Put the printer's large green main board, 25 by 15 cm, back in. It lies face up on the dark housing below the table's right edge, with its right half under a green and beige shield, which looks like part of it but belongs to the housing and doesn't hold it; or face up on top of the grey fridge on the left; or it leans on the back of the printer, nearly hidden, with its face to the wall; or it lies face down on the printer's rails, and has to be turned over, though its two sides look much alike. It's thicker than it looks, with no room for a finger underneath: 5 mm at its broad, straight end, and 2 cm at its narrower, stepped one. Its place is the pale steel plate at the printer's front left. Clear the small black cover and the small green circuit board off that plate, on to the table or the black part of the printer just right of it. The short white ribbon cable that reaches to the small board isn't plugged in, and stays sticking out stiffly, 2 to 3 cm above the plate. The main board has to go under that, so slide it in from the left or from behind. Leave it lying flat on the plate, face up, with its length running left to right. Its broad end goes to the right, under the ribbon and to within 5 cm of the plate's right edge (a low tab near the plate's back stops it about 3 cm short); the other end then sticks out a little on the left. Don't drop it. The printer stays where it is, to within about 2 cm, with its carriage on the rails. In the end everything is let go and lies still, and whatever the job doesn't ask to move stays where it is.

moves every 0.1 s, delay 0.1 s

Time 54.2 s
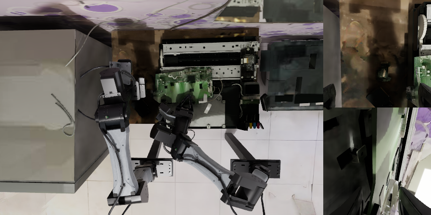C598 R515756230523547585500412548038 L460725251504594535600495503086

R490498488495501511500
R488493483496500510500
R486487480496500510500
R485478481496500510500 L513505504498499500500
R485470485498501512500 L527510507496498500500
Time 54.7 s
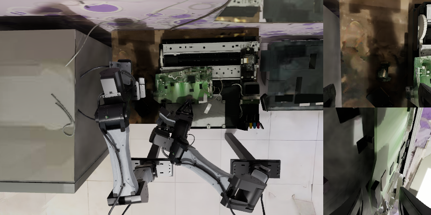C598 R515756226524549584500414550038 L460725251504594535600495503086

R485466490500501514500 L532513509495497500500
R502468492500502513500 L532517511494495500500
R519471493500502511500 L529517510493493501500
R532474493499501509500 L530516511493493501500
R527484495498501506500 L521512508495494501500
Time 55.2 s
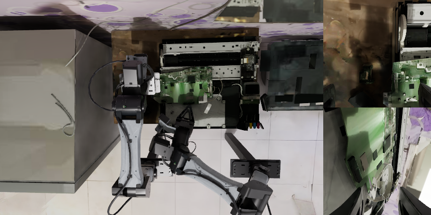C598 R516746221521550584504414550038 L474730255504595530600494504086

R528487497497501505500 L520513508495494501500
R534489498496501504500 L523513508495494501500
R542486497496500503500 L531516511494494501500
R529487498497500504500 L523514507494495501500
R528489497497499503500 L522514508495495501500
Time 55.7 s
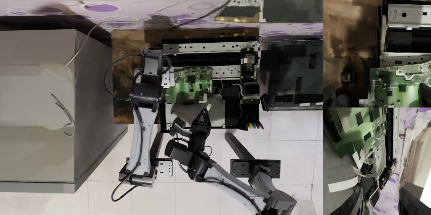C598 R529740219521550584507413550038 L485734258504597524600494508086

R532491496496499502500 L524514509495494501500
R541488495496500502500 L531516511494495501500
R528489497497500503500 L523516507495495501500
R528491496497499503500 L522516507495495501500
R533494495496499501500 L524514508495495501500
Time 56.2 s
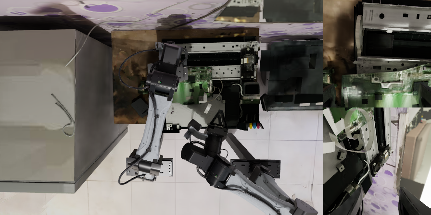C598 R542734218521550584508413549038 L495738261504598518599494512086

R538491494496499502500 L530516510494495501500
R527491496496498503500 L524517507495496502500
R523495496496498502500 L513513504497496502500
R520499496495497501500 L503508501498497502500
R520500495495498501500 L500505501499498502500
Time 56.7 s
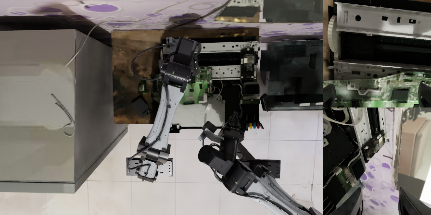C598 R553729218521549584510413549038 L504742264504599514599494515086

R516499496496498501500 L499506501
R513501496496498501500 L499506500
R511502496496498501500 L499506500498499502500
R510502496496498502500 L500506500
R509502497496498502500 L500505500
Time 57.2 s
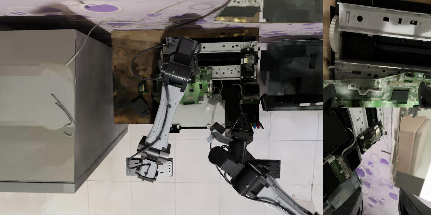C598 R560727217521550584508413549038 L504742265503599514598495517086

R509503497496498502500 L501503500
R509503497496498502500
R506504497496498502500
R502504497496498503500
R500505497496498503500
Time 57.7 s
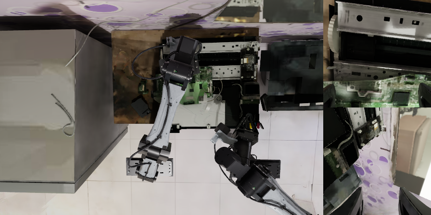C598 R564725217521550584508413550038 L504743265502599513598496517086

R500505497497498503500
R500505498497499503500
R501505498497499503500
R500504498498499503500
R500503498
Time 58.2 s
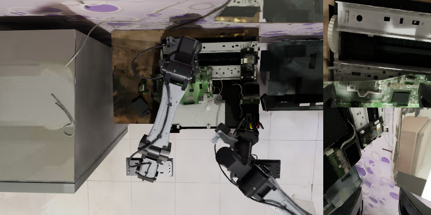C598 R564726217520552583509415551038 L504743265502599513598496517086

hold
hold
hold
hold
hold
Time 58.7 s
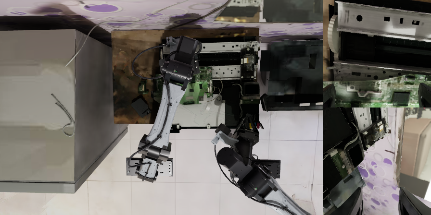C598 R564727216519553583510415552038 L504743265502599513598496517086

L496514500500498500500
L493529499500497500500
L491529496499496500500
L490520493499497500500
L492512498502497499500
L492509496503497499500
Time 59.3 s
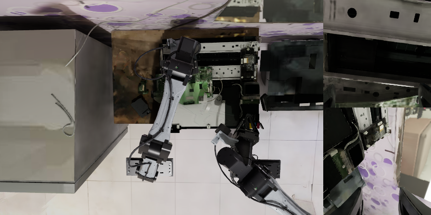C598 R564727216519553583510415552038 L504756264501600510598497519086

L493506494503497499500
L494497487503498499500
L496497479
L497497472
L498497466499500500500
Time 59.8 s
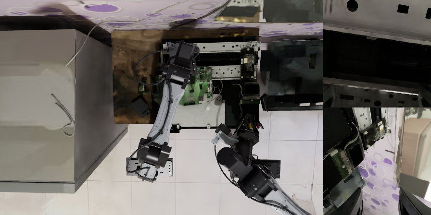C598 R564727216519553583510415552038 L503759262502599514598495520086

L502498464498502500500
L504497467
L504493471
L504493464500501498500
L505497459498501498500
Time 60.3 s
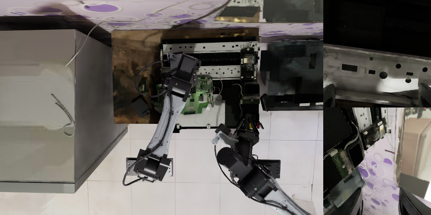C598 R564727216519553583510415552038 L504759252500599515598497518086

L505498463
L504499473
L502497485
L500492497
L499488504
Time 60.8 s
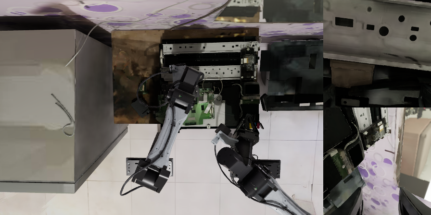C598 R564727216519553583510415552038 L505759243499599512598498517086

L499472506
L501459506
L500454505502501498500
L500452505502501497500
L481456503503500497500
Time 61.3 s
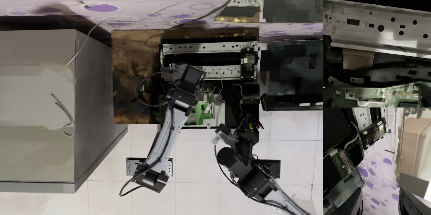C598 R564727216519553583510415552038 L506747243500599511598498517086

L462461501503500497500
L446462496
L445453496505503497500
L466460498506505497500
L485474499506505497500
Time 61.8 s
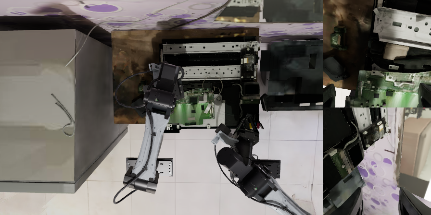C598 R564727216519553583510415552038 L489735242499600509598499522086

L498486498504505498500
L500490497503504498500
L500490497503503498500
L499490497503502498500
L500491497503502498500
